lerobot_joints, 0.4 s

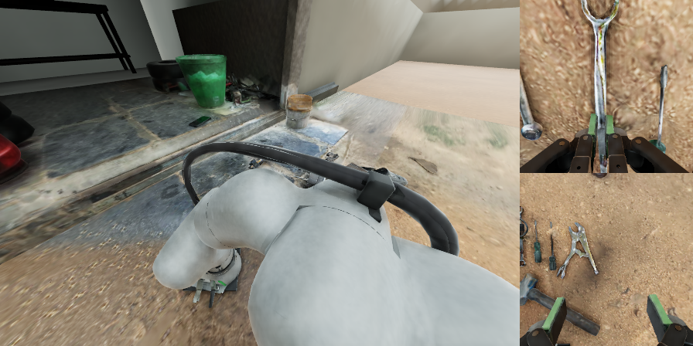R joints -9 -58 -30 -150 -12 121 -27, 302 -493 403, 46 0 -89, 1 -100 0, 90. L joints -20 38 -20 -106 19 140 -54, 492 -138 17, -2 1 -100, 9 -100 -2, 13. Camera 151 81 714, 0 73 -69, 100 0 0
{"right_j1.pos": -9.3, "right_j2.pos": -57.7, "right_j3.pos": -29.7, "right_j4.pos": -150.3, "right_j5.pos": -12.3, "right_j6.pos": 120.5, "right_j7.pos": -26.7, "right_grip.pos": 100, "left_j1.pos": -20.5, "left_j2.pos": 38.4, "left_j3.pos": -19.5, "left_j4.pos": -106.0, "left_j5.pos": 18.8, "left_j6.pos": 139.9, "left_j7.pos": -54.2, "left_grip.pos": 14}

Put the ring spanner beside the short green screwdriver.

{"right_j1.pos": -9.3, "right_j2.pos": -57.7, "right_j3.pos": -29.7, "right_j4.pos": -150.3, "right_j5.pos": -12.3, "right_j6.pos": 120.5, "right_j7.pos": -26.7, "right_grip.pos": 100, "left_j1.pos": -21.6, "left_j2.pos": 38.6, "left_j3.pos": -18.8, "left_j4.pos": -106.3, "left_j5.pos": 19.2, "left_j6.pos": 141.6, "left_j7.pos": -54.9, "left_grip.pos": 0}
